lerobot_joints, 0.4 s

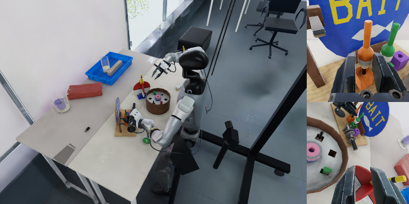R joints -74 -101 82 -11 49 -29 42, 271 -129 191, 34 79 -51, 84 -1 54, 18. L joints -25 63 -62 -11 -59 -24 40, 341 164 68, 98 -8 -19, -8 -100 1, 17. Camera -102 813 966, 26 -66 -70, -93 -38 1
{"right_j1.pos": -74.4, "right_j2.pos": -100.9, "right_j3.pos": 82.3, "right_j4.pos": -10.5, "right_j5.pos": 49.2, "right_j6.pos": -29.0, "right_j7.pos": 41.9, "right_grip.pos": 21, "left_j1.pos": -25.4, "left_j2.pos": 62.9, "left_j3.pos": -62.4, "left_j4.pos": -11.2, "left_j5.pos": -59.2, "left_j6.pos": -23.9, "left_j7.pos": 39.6, "left_grip.pos": 21}

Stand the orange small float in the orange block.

{"right_j1.pos": -74.4, "right_j2.pos": -100.9, "right_j3.pos": 82.3, "right_j4.pos": -10.5, "right_j5.pos": 49.2, "right_j6.pos": -29.0, "right_j7.pos": 41.9, "right_grip.pos": 21, "left_j1.pos": -24.5, "left_j2.pos": 60.3, "left_j3.pos": -63.1, "left_j4.pos": -7.6, "left_j5.pos": -57.3, "left_j6.pos": -25.5, "left_j7.pos": 38.5, "left_grip.pos": 0}
